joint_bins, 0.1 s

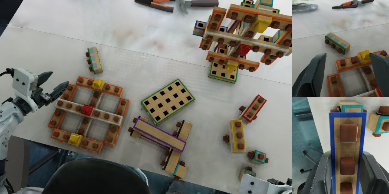R joints 49 -73 -42 -29 -9 14 63, 155 -346 78, 24 -12 -96, 96 -10 26, 31. L joints 6 52 36 -22 -49 42 -28, 300 276 144, 90 -30 -31, -31 -95 1, 56. Camera 90 -33 687, 37 9 -92, 24 -97 0

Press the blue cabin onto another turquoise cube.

127 127 129 127 128 130 128 0 128 128 128 128 128 128 128 172
